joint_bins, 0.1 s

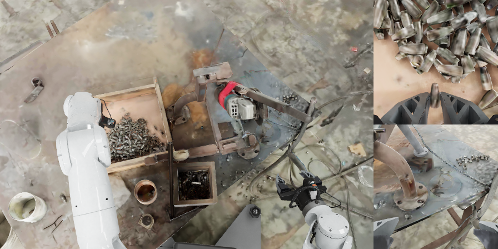R joints -119 -80 125 -135 -1 49 49, 350 -297 166, 77 25 -59, 28 -96 -4, 79. L joints -14 -72 103 -59 -76 -22 -33, 491 406 37, 9 -1 -100, -99 6 -9, 9. Camera 64 46 1267, 37 2 -93, 11 -99 2

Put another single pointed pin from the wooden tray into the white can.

128 128 128 128 128 128 128 255 116 127 131 119 129 127 126 3
